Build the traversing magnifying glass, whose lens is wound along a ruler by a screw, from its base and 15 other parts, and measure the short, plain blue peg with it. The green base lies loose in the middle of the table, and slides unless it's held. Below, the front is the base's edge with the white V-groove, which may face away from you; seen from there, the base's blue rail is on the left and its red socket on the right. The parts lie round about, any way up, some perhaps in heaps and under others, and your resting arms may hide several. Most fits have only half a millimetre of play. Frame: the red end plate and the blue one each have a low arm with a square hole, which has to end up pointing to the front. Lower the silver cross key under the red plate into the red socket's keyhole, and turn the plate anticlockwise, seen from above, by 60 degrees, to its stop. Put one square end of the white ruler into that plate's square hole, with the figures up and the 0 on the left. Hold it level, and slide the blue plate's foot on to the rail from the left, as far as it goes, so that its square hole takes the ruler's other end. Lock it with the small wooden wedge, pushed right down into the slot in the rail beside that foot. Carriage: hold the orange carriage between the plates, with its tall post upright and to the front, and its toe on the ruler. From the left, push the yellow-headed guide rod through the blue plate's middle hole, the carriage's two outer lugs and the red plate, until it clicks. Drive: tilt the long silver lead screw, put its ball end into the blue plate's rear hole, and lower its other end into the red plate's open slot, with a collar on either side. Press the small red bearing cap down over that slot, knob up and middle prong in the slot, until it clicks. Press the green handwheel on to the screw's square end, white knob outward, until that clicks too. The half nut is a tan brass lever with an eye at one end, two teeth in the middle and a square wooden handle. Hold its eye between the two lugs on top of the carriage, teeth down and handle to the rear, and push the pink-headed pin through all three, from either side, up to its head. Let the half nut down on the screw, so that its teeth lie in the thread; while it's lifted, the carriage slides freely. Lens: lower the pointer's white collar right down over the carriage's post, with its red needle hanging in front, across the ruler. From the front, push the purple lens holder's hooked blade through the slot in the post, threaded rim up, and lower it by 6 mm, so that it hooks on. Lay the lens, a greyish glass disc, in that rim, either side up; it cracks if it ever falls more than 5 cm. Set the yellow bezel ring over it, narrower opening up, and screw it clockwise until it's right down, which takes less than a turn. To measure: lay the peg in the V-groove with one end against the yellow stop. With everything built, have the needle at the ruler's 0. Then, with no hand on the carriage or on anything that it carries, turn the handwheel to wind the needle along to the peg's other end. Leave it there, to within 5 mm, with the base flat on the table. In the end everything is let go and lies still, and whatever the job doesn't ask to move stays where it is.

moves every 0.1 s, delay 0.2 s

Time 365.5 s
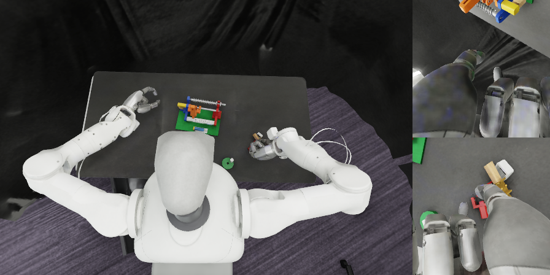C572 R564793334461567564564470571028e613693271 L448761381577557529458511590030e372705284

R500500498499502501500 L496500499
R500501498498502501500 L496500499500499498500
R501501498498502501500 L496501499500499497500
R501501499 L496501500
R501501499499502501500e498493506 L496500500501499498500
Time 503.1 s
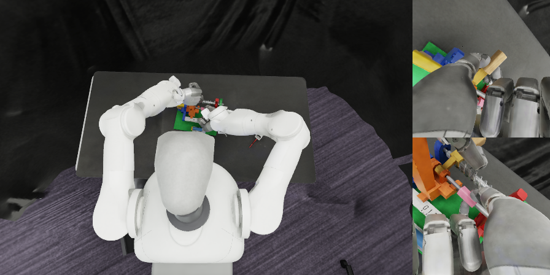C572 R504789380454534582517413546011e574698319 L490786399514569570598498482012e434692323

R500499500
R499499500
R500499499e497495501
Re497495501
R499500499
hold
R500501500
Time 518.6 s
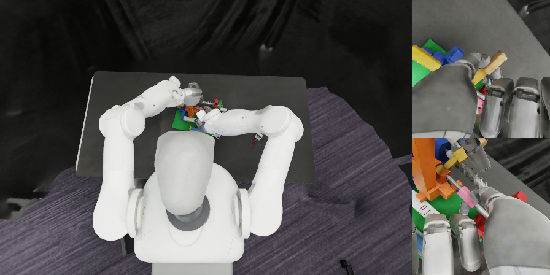C572 R502789380461534586515410542011e565692323 L490786399514570570598498482012e434691323

R497499501e495497501
R496499501
R495499501
R496499500
R495498500
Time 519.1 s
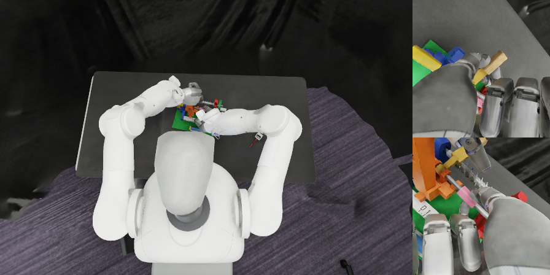C572 R502790380462534586514410542011e564692323 L490786399514569571598499482012e434691323

R494498501
R495498501
R496499500 L502500499
R496499500 L502500498
R496498500 L502500498
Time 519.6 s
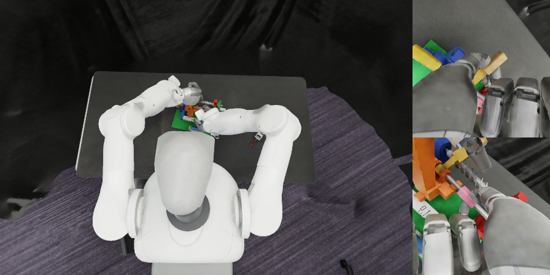C572 R501790380462534586514410542011e563692323 L489786399513569571598499482012e434691323

R496498500 L503500499
R496498500 L503501499
R497498500 L502501499
R497498500 L502500499
R496498500 L502500498
R496498500 L502500498
R496498500 L502500499
R497498500 L502500499
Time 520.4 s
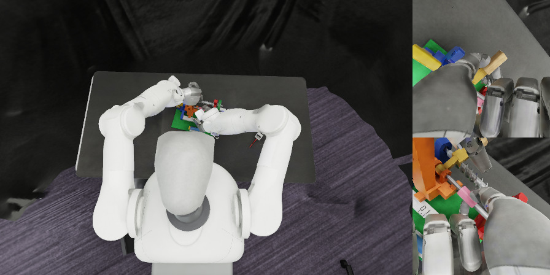C572 R501790380462535586514411542011e563692323 L489786399514569571598499482012e434691323

R497498500 L502500499
R497498500 L502500499
R498498500 L502500499
R499498500 L502500499
R500497500501500500493 L502500499
R501497500 L502500499
R501497500500500499493
R501497500
hold
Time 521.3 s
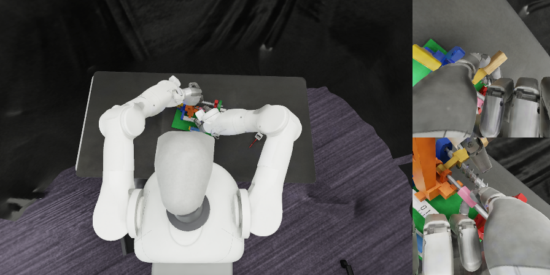C572 R502789380462535586514410542010e564692323 L490786399514569571598498482012e434691323

hold
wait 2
R501500500501500499493
R502501500
R502501499
R503501498500501499493
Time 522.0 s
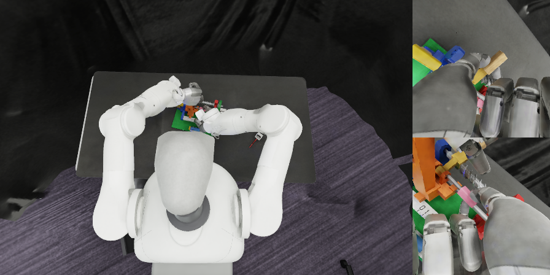C572 R502789380462535586513410542010e564691323 L490786399514570570598498482012e434691323

R504501499
R503501500
hold
hold
hold
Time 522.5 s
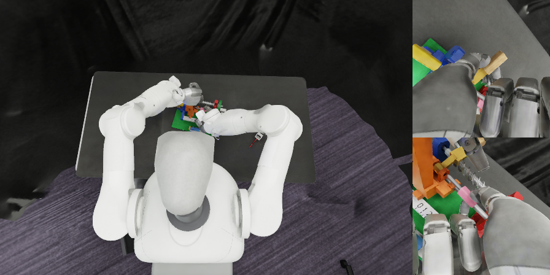C572 R503789379463535586512410542010e564691323 L490786399514570570598498482012e434691323

R500500499501500499493
R501500499
R499499499
R497497500
R498499499
R499501497
R499503498
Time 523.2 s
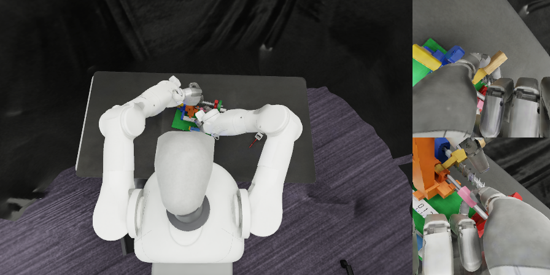C572 R503788379464534586512410541010e564691323 L490786399514570570598498482012e434691323

R500503499
R500503501
R500502502e494498501
R500500503e494497501
R500498503
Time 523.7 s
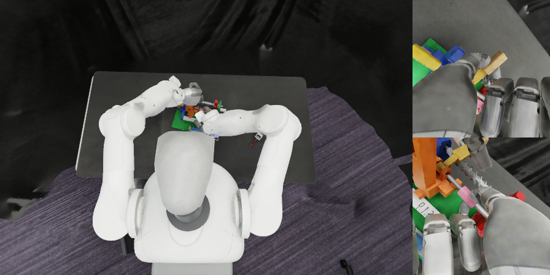C572 R502790379464535586512410541010e563691323 L490786399514570570598498482012e434691323

R500498501
R500497500
R500497498
R500498497
R499500497
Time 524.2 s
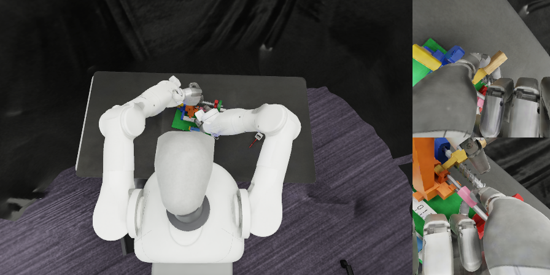C572 R502789380463535586512410541010e562690323 L490786399514570570598498482012e434691323

R499501497
R500502498
R500503500
R500502500
R498501500
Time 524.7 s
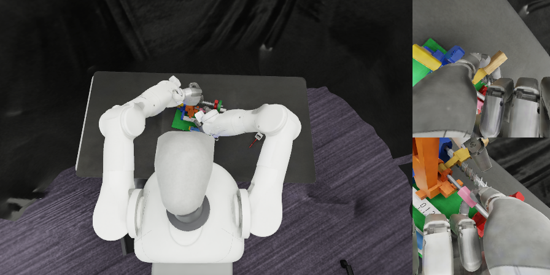C572 R502789379464535586512410541010e562690323 L490786399514570570598498482012e434691323

R497500501
hold
R498499500
R497499501
R497499501
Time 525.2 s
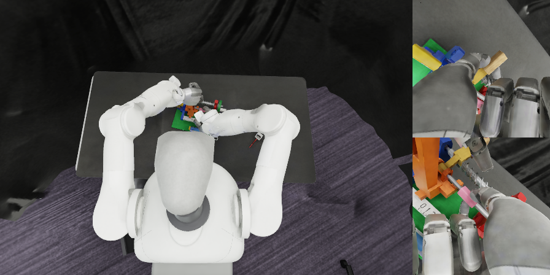C572 R502789379464535586511410541010e561691323 L490786399514569571598498482012e434691323

R496499500
R496499500
R496499500
R495498500
R495498501
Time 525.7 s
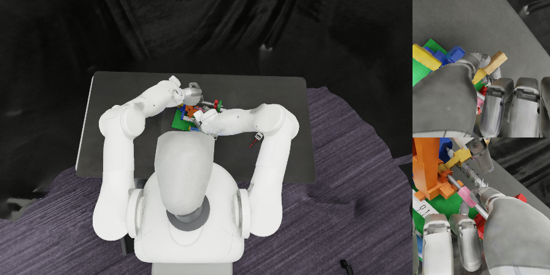C572 R501789380464535587511409541010e561691324 L490786399514570570598498482012e434691323

R495499501
R496499500
R498498500
R499498500
hold
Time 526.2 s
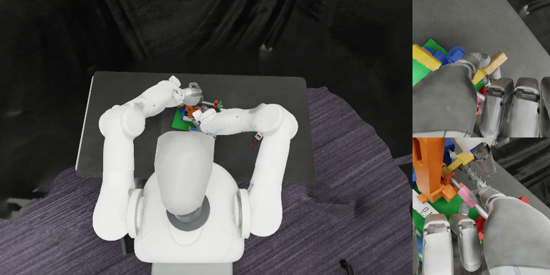C572 R500789380464535586511410541010e560691324 L490786399514570570598498482012e434691323

hold
hold
R499499500500500500516
R499500500500500500516
R499500500500500500511
R502502499
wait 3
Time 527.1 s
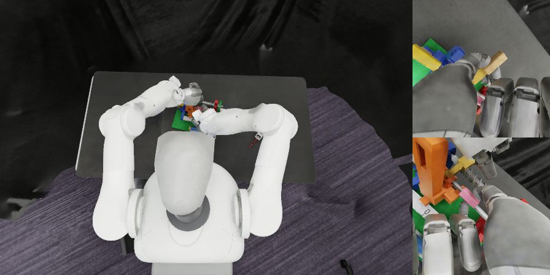C572 R499789380464535587511409541021e560691324 L490786399514570570598498482012e434691323

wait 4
R501499498
R502498496
R502497496
R502498496
R502498496
R502498497
R501498498
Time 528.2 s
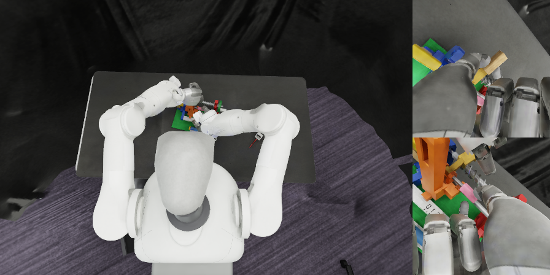C572 R500788378464535586511410541021e561690323 L490786399514570570598498482012e434691323

R501498498
R501498497
R501499497
R501499498
R501498498
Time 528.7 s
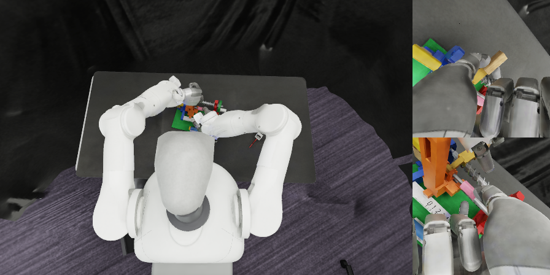C572 R501788376464535586511410541021e562689323 L490786399514570570598498482012e434691323

R502498498
R502499498
R501499498e497495500
R501498498e496494500
R500498497
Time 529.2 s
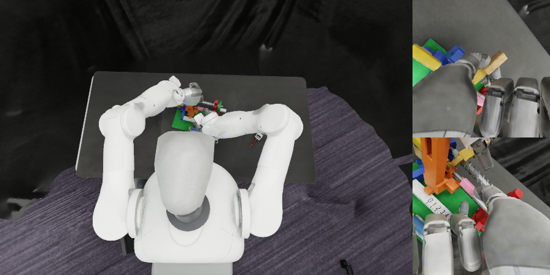C572 R502787375464535586511410541021e563688323 L490786399514570570598498482012e434691323

hold
hold
hold
hold
R501494502498499501478
R502488504495497502478
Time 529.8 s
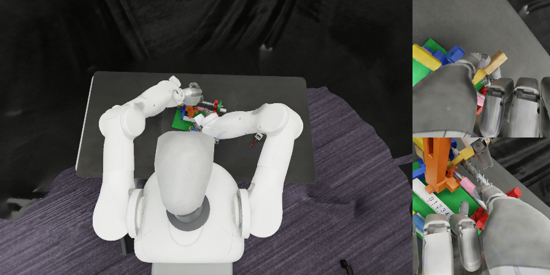C572 R502787374464535586511410541021e563686323 L490786399514570570598498482012e434691323

R502486504494497502500
R502487504494497502500
R503488505492495503500
R504487507491494504500e517498493
R503490505493496503500e515502495
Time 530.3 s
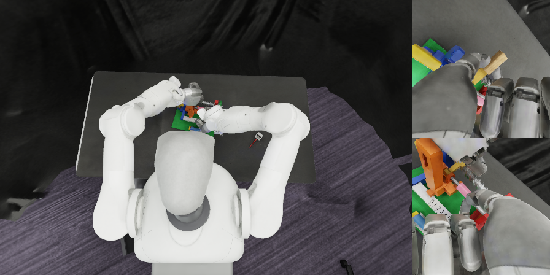C572 R503781375458542580512415551000e567682321 L490786399514570570598498482012e434691323

R503501503494497503500
R502508503495497503500
R502509503495497502500
R502508503495497501500
R501507502496498501500
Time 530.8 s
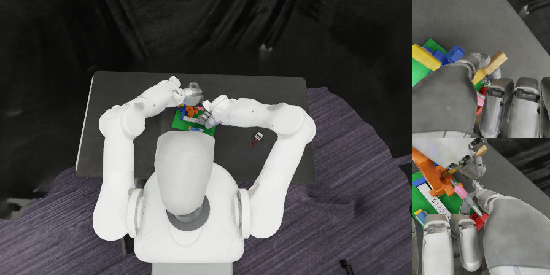C572 R504780378449548571513422562000e571683319 L490786399514570570598498482012e434691323

R501506501497498501500
R501506501497498501500
R500506501
R500505501498499501500
R500505501
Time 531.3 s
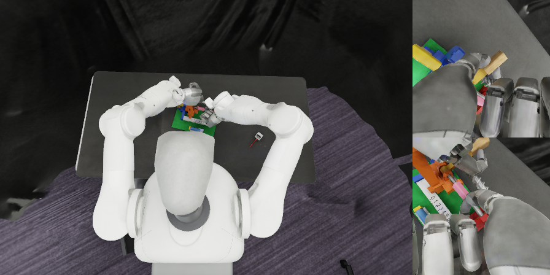C572 R505784379445551566513427567000e570685320 L490786399514570570598498482012e434691323

R501505501498499500500
R500504500
R500503500499499501500
R500503501
R501503501499499501500
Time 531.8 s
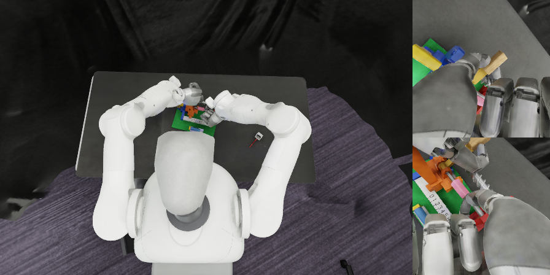C572 R505786380444553564512429569000e569687320 L490786399514570570598498482012e434691323

R500503500
R500504500498499500500
R500504501
R500503501
R500503500499499501500
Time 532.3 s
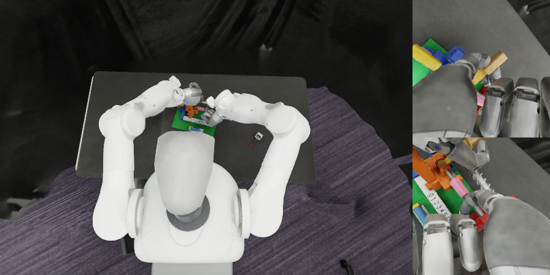C572 R506788380442553562512431571000e569688321 L490786399514570570598498482012e434691323

R500503500
R500503501499499500500e494498502
R500502500e493497502
hold
hold
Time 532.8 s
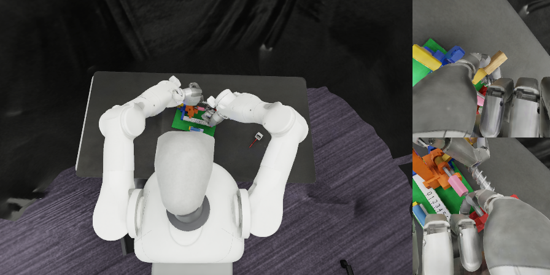C572 R506789380441554560512432572000e567689321 L490786399514570570598498482012e434691323

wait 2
R498500501
R497500501499500500500
R497500501
R497499501
R497499501499501501500
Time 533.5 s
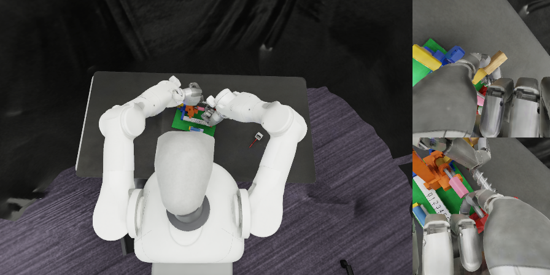C572 R505789381441554560512432573000e566689322 L490786399514570570598498482012e434691323

R498500501
R498501500
R497500500
R496500500
R496500501e493497502
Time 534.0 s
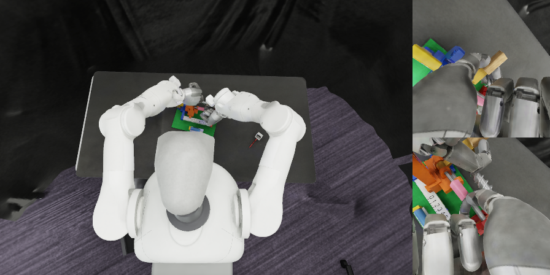C572 R504789381441554560513433573000e565689322 L490786399514570570598498482012e434691323

R495500501e492496502
R494499500
R495499500
R496499500
R497499499
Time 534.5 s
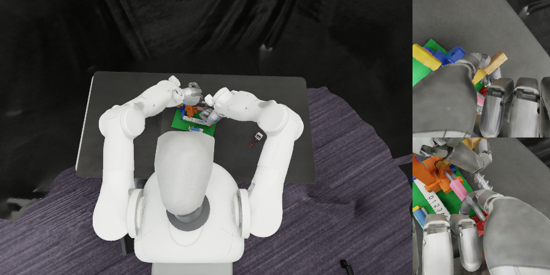C572 R503790382442555560512433573000e563688323 L490786399514569571598499482012e434692323

R497499499
R497499500
R497499500
R497499500
R497499500
R497499500
R497499500
R497499500
R497499499
R497499499
R497499500 L502502499498501500490
R497499500 L502503500495501501490
R497499500 L502504500494500501490
R498499500 L502503499497500500490
R498499500 L502503498497501500490
R498499500 L502504499495501501490
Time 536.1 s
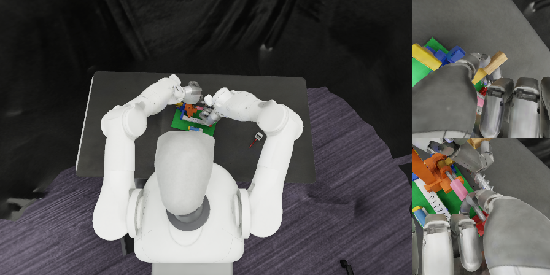C572 R503790382442555560512433573000e563688323 L490787400513573567598499482012e435693323

R498499500 L502504499494500501490
R498499500 L502503498496500500490
R498499500 L502503498496501500490
R498499500 L502504499495501501490
R498499500 L502504499494500501490
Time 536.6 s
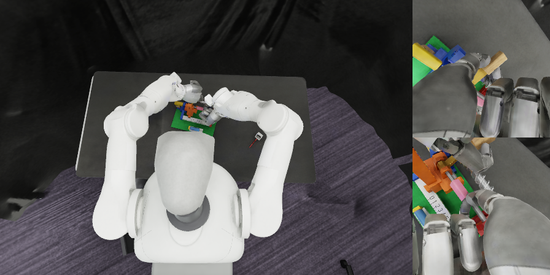C572 R503790382442555560513433573000e563688323 L490788400512578561598499482012e436696323

L502503498496500500490e496511500
L500502499e494506500
hold
hold
hold
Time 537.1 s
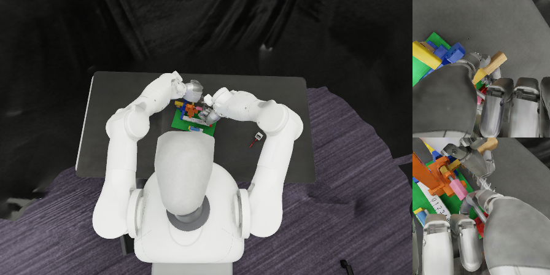C572 R502789382441554560513433573000e563688323 L490789399511582556598499482012e436700323

L500501499500500501518
L500501499500500501518
L500500500500500500513
hold
hold
hold
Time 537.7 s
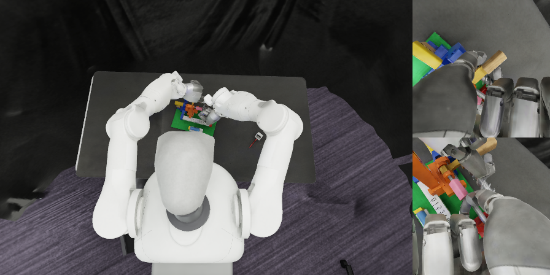C572 R502789382441554560513433573000e563688323 L490789399511582556598499482025e436700323

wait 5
R498501500497500500500
R497501500495500501500
R497500500496500501500
R498500501496500501500
R497501501495500501500
R497501500496500501500
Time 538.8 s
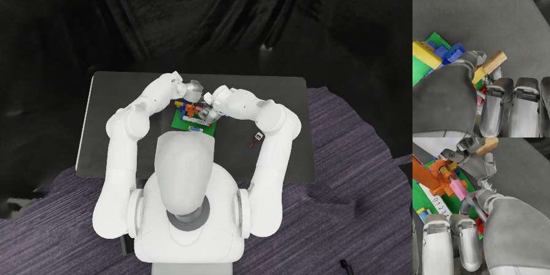C572 R502789382441557557514438577000e561689323 L490789399511582556598499482025e436700323

R497500500496499501500
R497500501495500501500
R497501500496500501500
R496501500495500501500
R496501500494500501500
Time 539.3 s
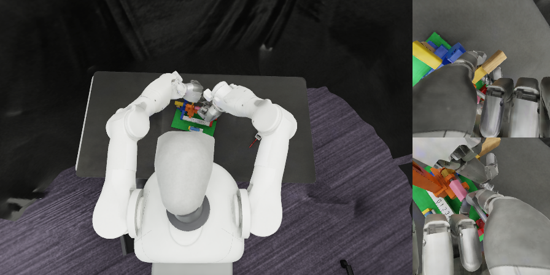C572 R500790382439560552515445582000e559691324 L490789399511582556598499482025e436700323

R497501500496500501500
R498500500496500501500
R497500501495500501500
R497501501496500501500
R498501500
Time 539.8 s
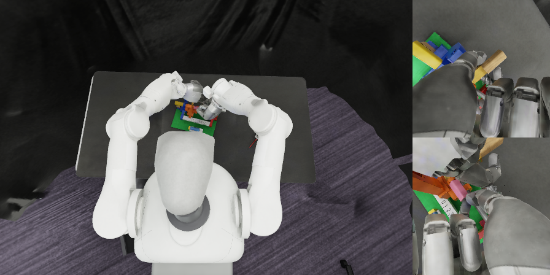C572 R499790383438563546516452586000e556693325 L490789399511582556598499482025e436700323

hold
hold
hold
hold
hold
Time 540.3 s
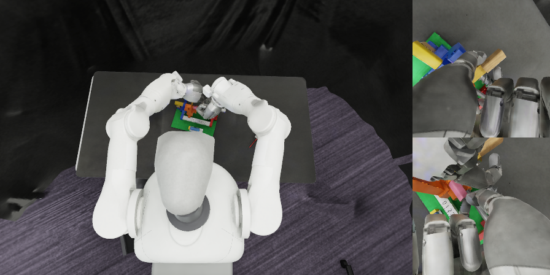C572 R499791383438564545516455588000e556696325 L490789399511582556598499482025e436700323

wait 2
R500500500500500500540 L500494499
R500500500500500500540 L500488499
R500500501500500500531 L501487498
R500500500500500500510 L500487499
L499488500
L493493499497496496500
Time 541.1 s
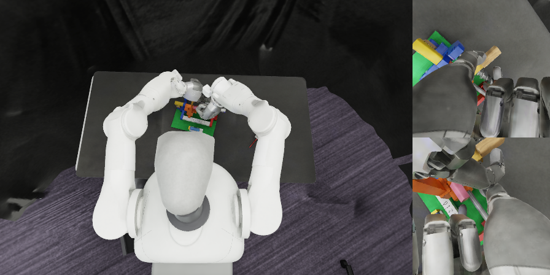C572 R498790383437564544516455588042e556696325 L491785399511582556598499482025e435696323

L488496496493493491500e477504498
L489498497494494492500e478506498
L488499497494493492500
L487498495493492491500
L489498497494493493500
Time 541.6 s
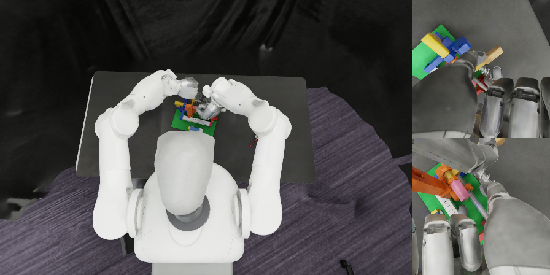C572 R498790383438564545516455588044e557696325 L487781397516585551599487491025e427696322

L489498497494493492500
L487498495493492490500
L489499496494494493500
L490499497494494493500
L488498496493492490500
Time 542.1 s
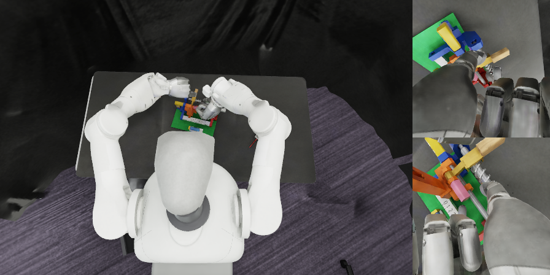C572 R498790383438564545516455588044e557696325 L481780395523588542596472507025e418697321

L488499496494493492500
L489498496494493493500
L488498496493492491500
L489499497494494492500
R506500499 L491499497495495494500
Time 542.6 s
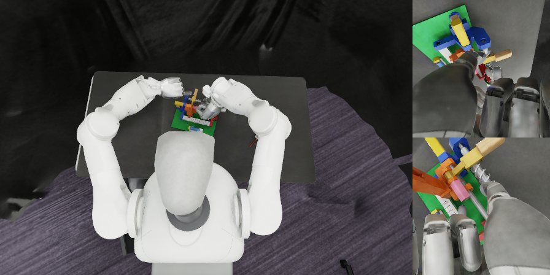C572 R498790383438564545516455588044e557696325 L476779393532588535588459523025e411699319

R512500498 L492499497495495494500
R515500498 L491499497495495494500
R514500497 L491499497495495494500
R508499498 L494500498497497497500
R504499494498502502500 L495500498498497497500
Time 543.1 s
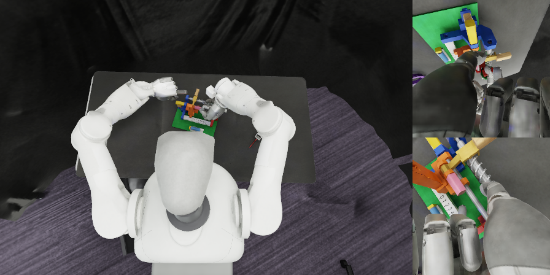C572 R503791382438564544516455588044e560696324 L471777392539587529580452536025e405701316

R501499489496504504500 L495499497497496496500
R500499487496504505500 L493499498496496495500
R500498486496504505500 L493500498496496495500
R501498487496505505500 L493500497496496495500
R500498493497503503500 L495500498497497497500
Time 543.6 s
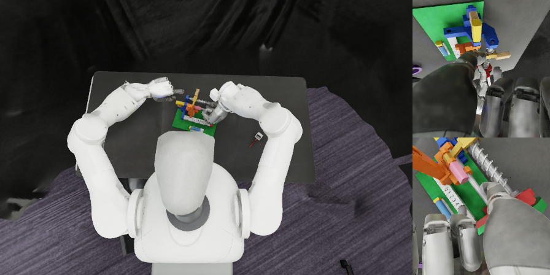C572 R505791376436563544523461589044e566695322 L469777391544585527573448544025e402702315

R500499492497503503500 L495500499497497497500
R500499488496504504500 L494499498497496496500
R501498487496505505500 L493500497496496496500
R500498487496505505500 L493499498496496495500
R501498487496505505500 L493499497496496495500
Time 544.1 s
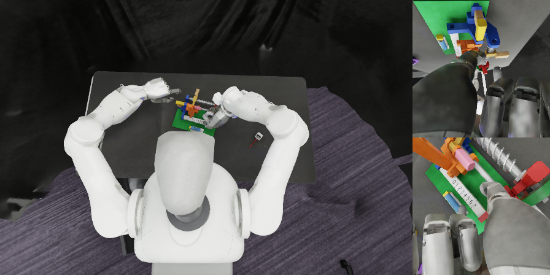C572 R505790370435562545532468589044e571695320 L466776390549584525566446552025e398704313

R500499492497503503500 L496500498498498497500
R503499493498504503500 L495500498497497497500
R505499490497507504500 L493499497495495495500
R507500489496508504500 L491499497495495494500e489509491
R506500489496508504500 L491499497495495493500e490509491
